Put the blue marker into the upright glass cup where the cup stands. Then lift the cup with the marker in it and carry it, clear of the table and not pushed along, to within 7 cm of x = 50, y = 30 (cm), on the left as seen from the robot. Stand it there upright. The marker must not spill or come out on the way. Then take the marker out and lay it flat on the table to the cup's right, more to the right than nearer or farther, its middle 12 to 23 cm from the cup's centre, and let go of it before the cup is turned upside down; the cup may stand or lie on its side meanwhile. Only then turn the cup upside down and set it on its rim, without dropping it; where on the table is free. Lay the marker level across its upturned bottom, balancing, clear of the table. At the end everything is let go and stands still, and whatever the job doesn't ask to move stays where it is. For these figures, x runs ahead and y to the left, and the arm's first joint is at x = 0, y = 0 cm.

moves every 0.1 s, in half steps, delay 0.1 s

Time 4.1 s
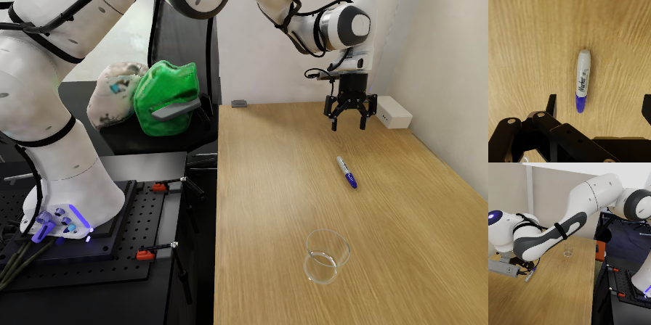C540 R578609412502594465600501507080e476508382

R490618476502500499473
R493618481502500499475
R496604486503500497482
R500574494503498497491
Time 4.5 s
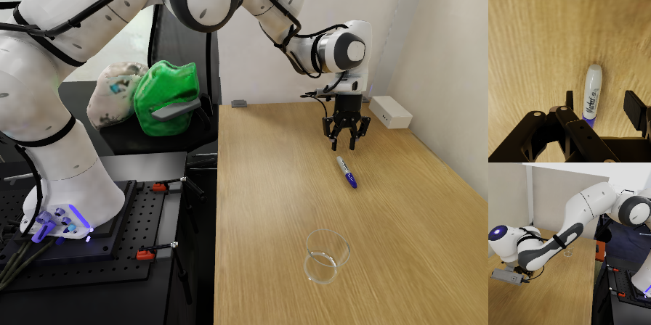C540 R576625409500594465600502506050e478513382

R502550499
R506526502
R508510502
R508502502
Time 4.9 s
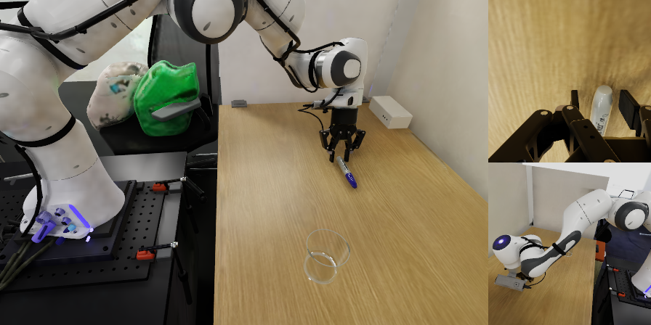C540 R575633408500594465600503506045e479518382

R510500503
R508500502
R508500502
R506502500
hold
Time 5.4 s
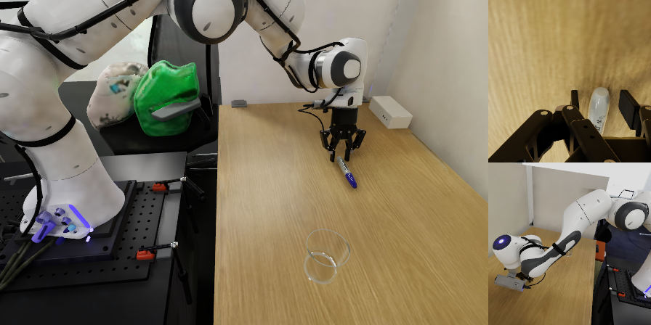C540 R576633409501594466600501507045e479518382

R501502496
R499502496
R497502497
R497502497
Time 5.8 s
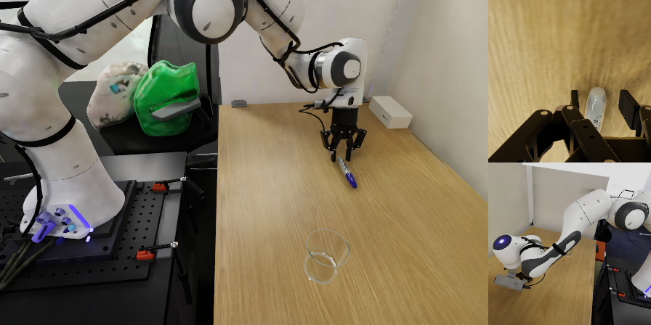C540 R577633409502594466600500507045e479518382

R497500497
hold
hold
R498496501
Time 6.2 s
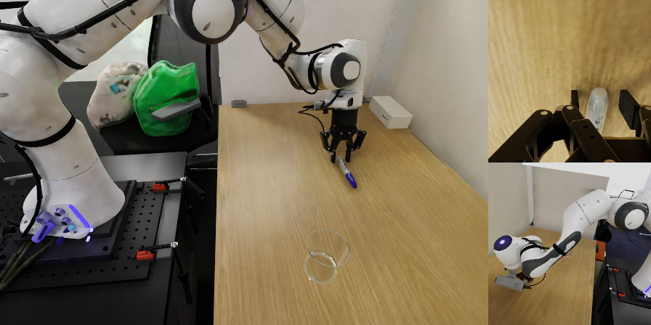C540 R577633408502594466600500507045e479518382

R498496501
R498496501
R498496501500500500460
R498496501500500500460
R498496501500500500460
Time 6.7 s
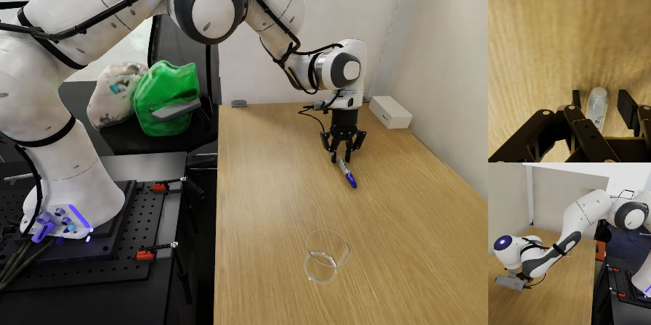C540 R577633408502594466600500507038e479518382

R498496501500500500467
R498498501500500500476
R498498501500500500481
R498500499500500500481
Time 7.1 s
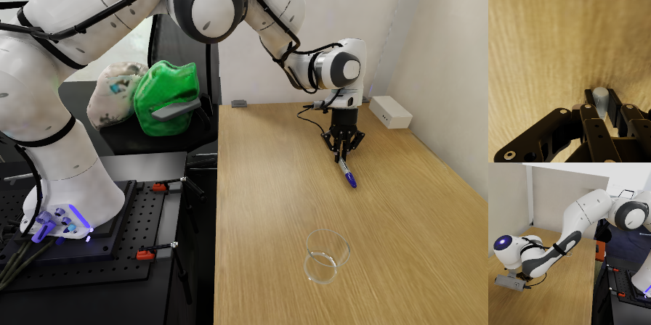C540 R577633409502594466600500507019e479517382

R500500500500500500481
hold
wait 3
R501474498
R499446496
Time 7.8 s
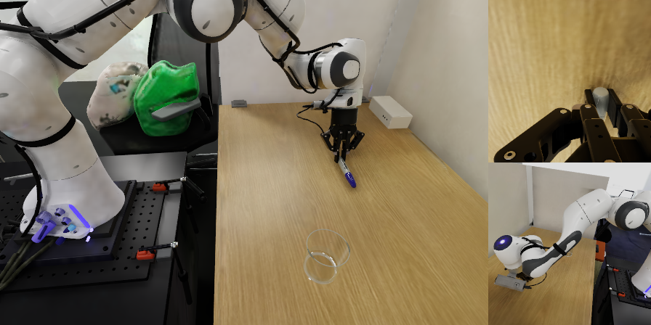C540 R576633409502594466600500507019e479516382

R486404471502496501490
R471372445503492503490
R453354415505488504490
R439350398507482506490
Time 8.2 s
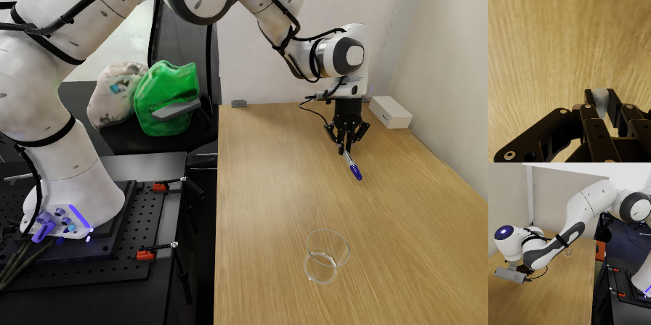C540 R577621405504594467600498508019e476507379

R424368379508480507490
R411388367510478507490
R401414357512476508490
R398432352513476506490
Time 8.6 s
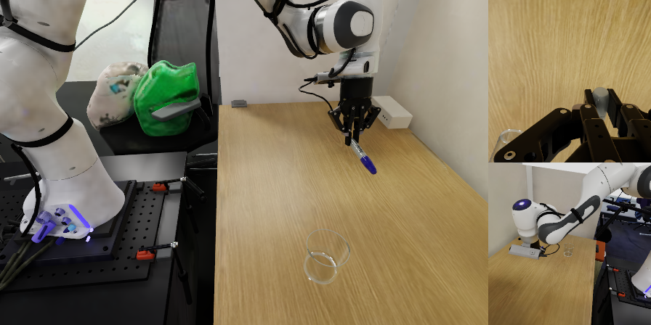C540 R571601387506595469599499515019e466487368

R397448350513476506490
R400456348513476506490
R401460349515476507490
R408460349513476504490
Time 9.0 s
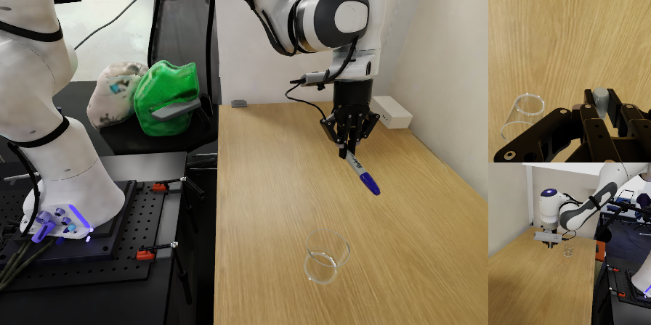C540 R558594363507596473597500525019e452472358

R414458349513476504490
R418458348514476502490
R428458363512478502490
R439460377512480502490
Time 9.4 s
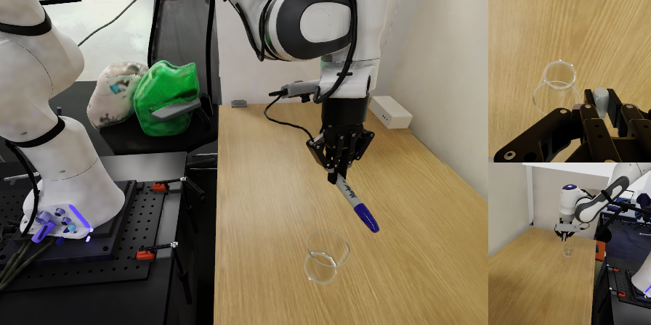C540 R544590338506598479594502535019e439465351

R459468414508484500490
R477474445509486498490
R496480478507490498490
R506484493505492497490
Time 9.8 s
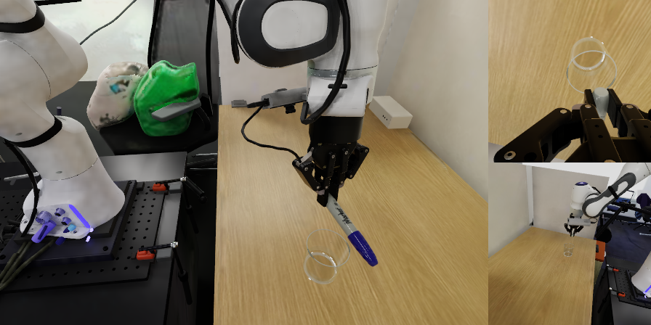C540 R536587324506598482591502540019e431462349

R513486500505494497490
R515488498504496499490
R517486499
R518486497
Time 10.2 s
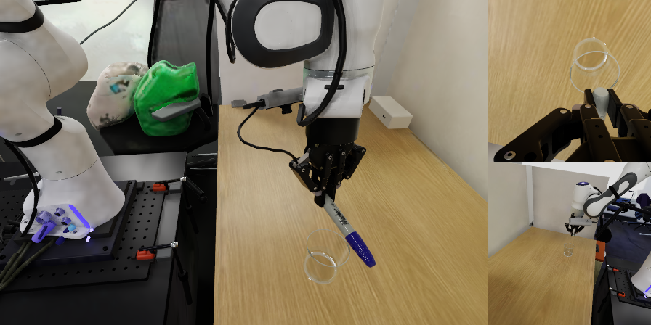C540 R535587324506598483591502541019e430462349

R518486497
R516490496
R511494497
R504500499
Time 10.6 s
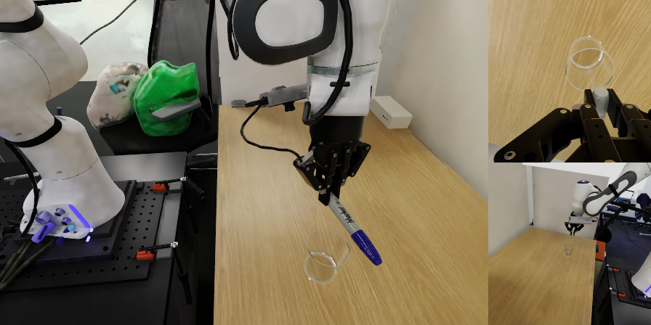C540 R537585324508598484590500543019e430462349

hold
R499506502
R499506502
R502504501
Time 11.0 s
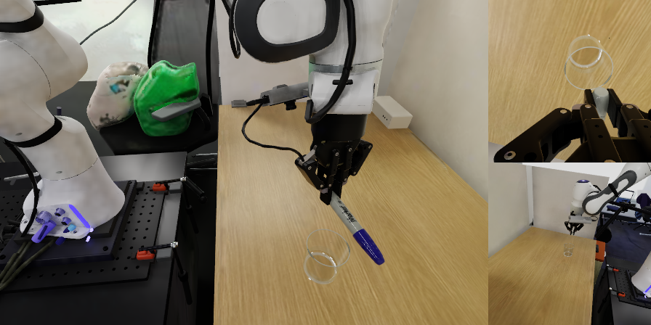C540 R537584324507599484590500543019e430462349

R502504501
hold
hold
hold
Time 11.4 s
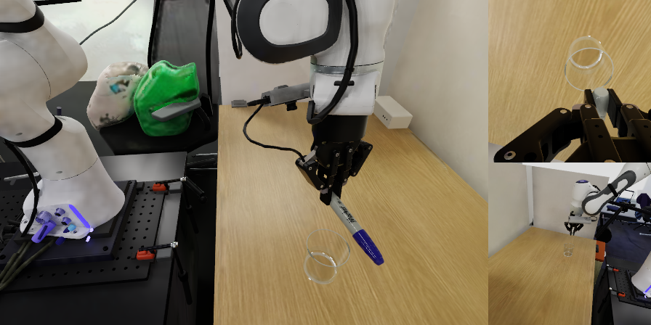C540 R537585324507599485590501543019e431462349

hold
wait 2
R499498504510500503490
R495496509519500508490
R493492515535498517490
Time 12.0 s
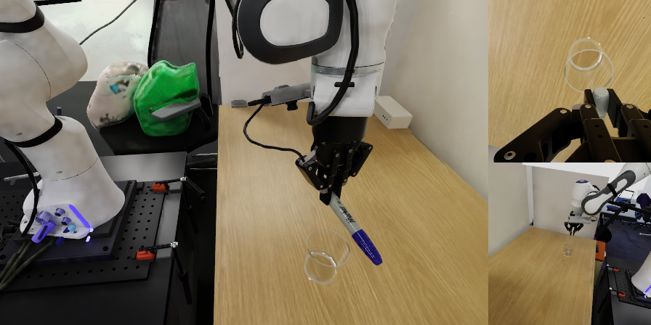C540 R537585324506599487591500542019e431462349

R495490515547498523490
R498488514555498525490
R501490511559496526490
R503494511561496527490
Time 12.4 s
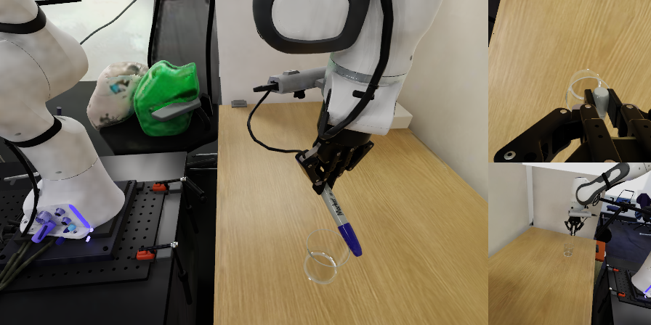C540 R534583329494599511591501542019e434463347

R505496512561498527490
R507506511561498527490
R508514507563498527490
R512552493550498521490
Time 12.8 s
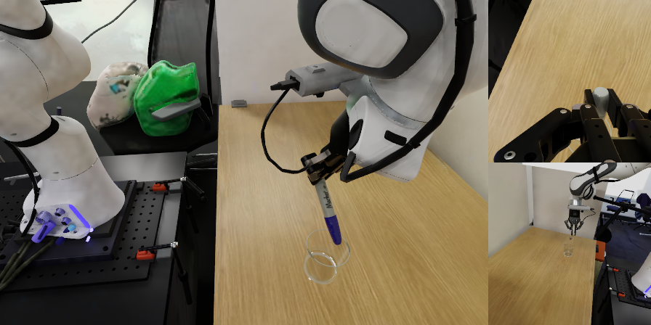C540 R532581334480589542591501543019e444469341

R519586479537500517490
R519608470524500511490
R519614470516500509490
R516592474509500505490
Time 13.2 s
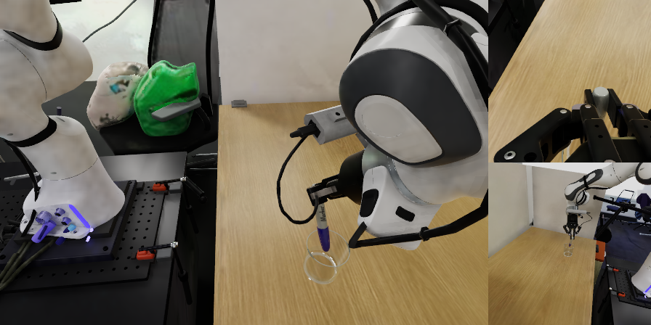C540 R533591333472577558590500543019e456478334

R516570476
R513550477
R513540477
R511526478
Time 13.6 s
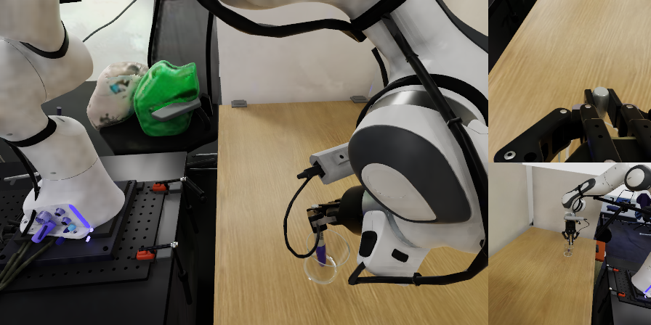C540 R535602331469574560590501544019e463486330

R508518480
R506514481
R503510482
R503510484
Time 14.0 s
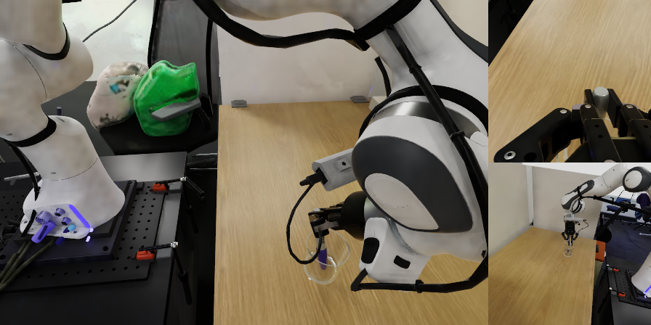C540 R535604330470574560590501544019e464487329

R502510486
R500508492
R501504498
hold
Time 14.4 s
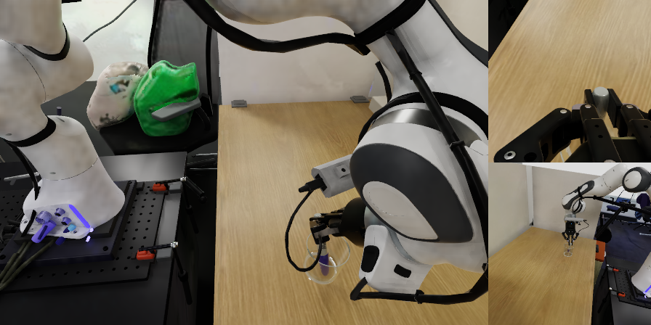C540 R536605328471575560590500543019e464488328

R501500504
hold
hold
hold
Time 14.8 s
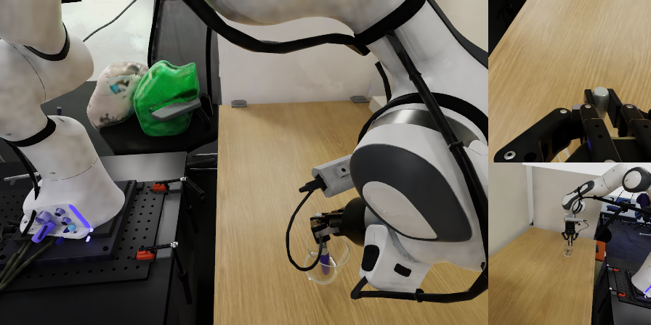C540 R536605329471575560590500543019e464488328

R496500499
R496500499
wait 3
R496500499500500500521
R496500499500500500521
R496500499500500500521
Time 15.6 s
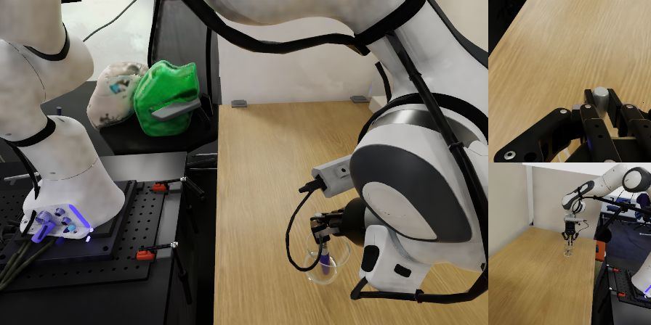C540 R536605329472575560590500543022e464488328

R498500501500500500513
R498500501
hold
hold
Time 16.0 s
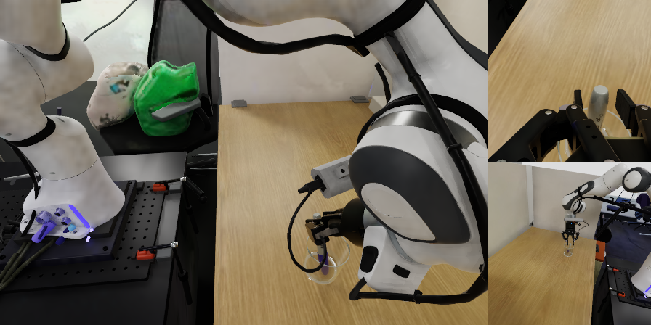C540 R536605329471574560590500543040e464488328

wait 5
R507498483500500500509
R514500469498500499509
R529504440498500499524
R544508417498498499516
R552512405498498499530
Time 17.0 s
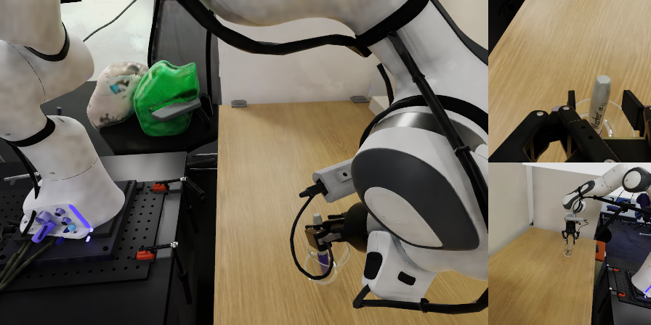C540 R537605324473576559591500542056e464489327

R555518402499498502520
R548520418501496502522
R540520437501496502517
R528518463503494503507
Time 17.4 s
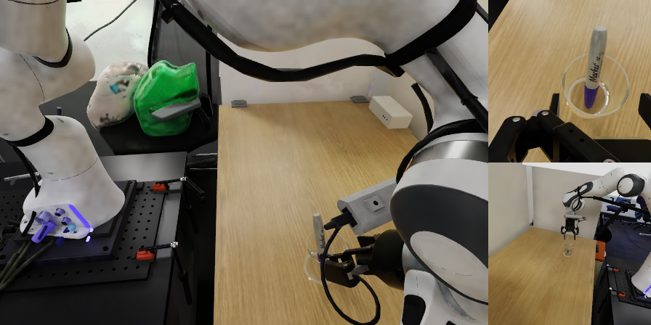C540 R543606311475578558591499541084e467495322

R518512480503494505500
R511508491503494505500
R507506496503496505500
R505506497
